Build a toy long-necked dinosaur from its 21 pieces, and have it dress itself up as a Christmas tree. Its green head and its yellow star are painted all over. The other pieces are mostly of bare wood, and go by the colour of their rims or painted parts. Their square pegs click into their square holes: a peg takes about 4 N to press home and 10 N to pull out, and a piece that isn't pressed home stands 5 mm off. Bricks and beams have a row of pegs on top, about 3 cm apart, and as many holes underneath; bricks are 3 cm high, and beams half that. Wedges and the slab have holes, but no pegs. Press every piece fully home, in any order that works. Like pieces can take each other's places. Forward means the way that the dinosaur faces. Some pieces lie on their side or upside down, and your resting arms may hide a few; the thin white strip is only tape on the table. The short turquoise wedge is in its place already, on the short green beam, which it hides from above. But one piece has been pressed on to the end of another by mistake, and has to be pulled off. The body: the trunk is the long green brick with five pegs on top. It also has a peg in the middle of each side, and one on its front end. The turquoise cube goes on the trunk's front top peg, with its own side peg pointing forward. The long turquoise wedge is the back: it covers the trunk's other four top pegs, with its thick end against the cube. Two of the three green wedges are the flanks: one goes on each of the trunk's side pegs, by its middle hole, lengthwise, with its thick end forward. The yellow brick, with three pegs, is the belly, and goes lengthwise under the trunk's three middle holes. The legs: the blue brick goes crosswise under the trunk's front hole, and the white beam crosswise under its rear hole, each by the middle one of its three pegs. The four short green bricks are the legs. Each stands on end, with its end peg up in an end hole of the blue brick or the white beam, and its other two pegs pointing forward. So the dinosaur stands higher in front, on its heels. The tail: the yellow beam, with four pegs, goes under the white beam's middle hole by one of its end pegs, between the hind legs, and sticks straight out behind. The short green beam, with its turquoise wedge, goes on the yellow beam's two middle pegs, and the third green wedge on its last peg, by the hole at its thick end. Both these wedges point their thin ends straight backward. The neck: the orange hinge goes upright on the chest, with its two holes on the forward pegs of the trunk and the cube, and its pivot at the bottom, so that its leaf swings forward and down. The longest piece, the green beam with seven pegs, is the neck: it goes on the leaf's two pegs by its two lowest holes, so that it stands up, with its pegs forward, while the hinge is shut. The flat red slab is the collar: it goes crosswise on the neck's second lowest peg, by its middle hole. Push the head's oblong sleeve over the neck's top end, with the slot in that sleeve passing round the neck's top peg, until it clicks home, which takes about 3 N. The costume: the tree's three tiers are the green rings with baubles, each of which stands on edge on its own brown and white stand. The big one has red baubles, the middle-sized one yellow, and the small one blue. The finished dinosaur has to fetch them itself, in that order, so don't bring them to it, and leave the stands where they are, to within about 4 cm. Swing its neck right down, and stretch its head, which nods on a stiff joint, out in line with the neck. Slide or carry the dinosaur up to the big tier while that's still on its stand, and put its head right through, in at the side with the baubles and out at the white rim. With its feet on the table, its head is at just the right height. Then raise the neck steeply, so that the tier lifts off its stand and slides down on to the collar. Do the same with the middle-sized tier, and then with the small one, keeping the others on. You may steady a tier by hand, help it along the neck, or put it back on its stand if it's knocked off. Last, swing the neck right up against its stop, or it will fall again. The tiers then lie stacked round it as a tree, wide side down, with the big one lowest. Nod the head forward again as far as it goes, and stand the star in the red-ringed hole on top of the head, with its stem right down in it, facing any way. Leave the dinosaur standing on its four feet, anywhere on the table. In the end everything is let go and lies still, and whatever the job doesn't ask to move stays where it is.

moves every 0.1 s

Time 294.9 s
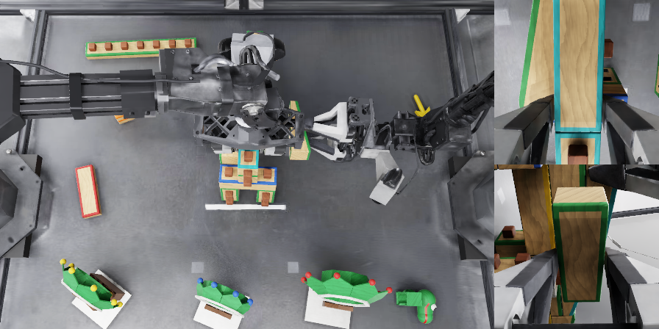C573 R518672317400501506500401512031 L500667308500600502600500495031

R488503492
R488503489502500499490
R489502492
R489502496
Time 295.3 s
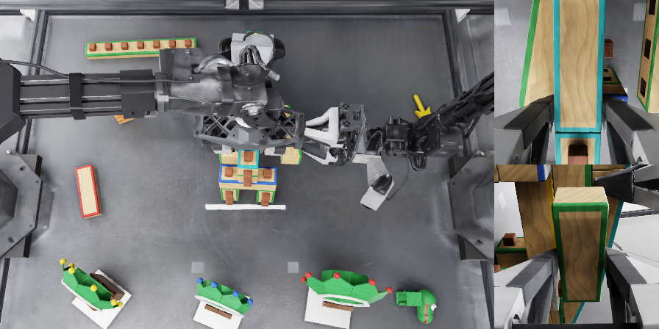C573 R515672315400501507499401511031 L500667308500600502600500495031

R489501497
R491501496
R492502495
R492503497
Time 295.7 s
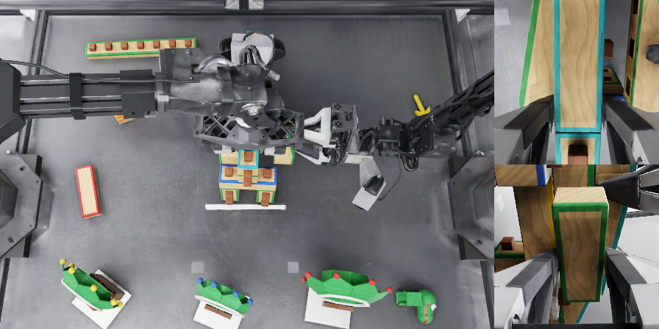C573 R512673315400502507499401510031 L500667308500600502600500495031

R491503496
R492503495
R495501496
R497501496
